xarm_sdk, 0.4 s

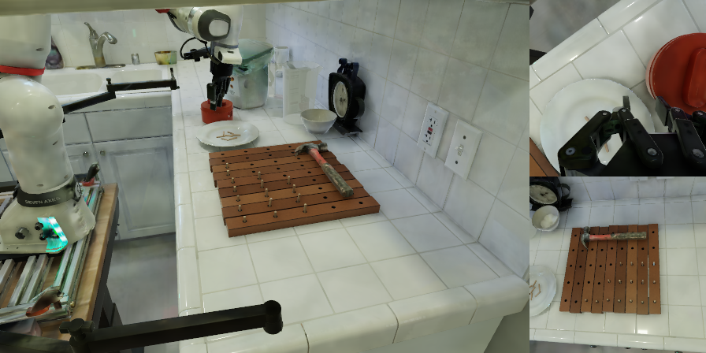R 440 381 85, -20 6 -98, 53 85 -6, 39. Camera 344 -796 500, 19 83 -52, 97 -23 0
arm.set_servo_cartesian([440.0, 380.8, 85.1, -176.5, -11.6, 147.5])
arm.set_gripper_position(383)

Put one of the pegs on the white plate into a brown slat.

arm.set_servo_cartesian([454.8, 328.0, 86.7, -177.2, -25.1, 156.6])
arm.set_gripper_position(375)
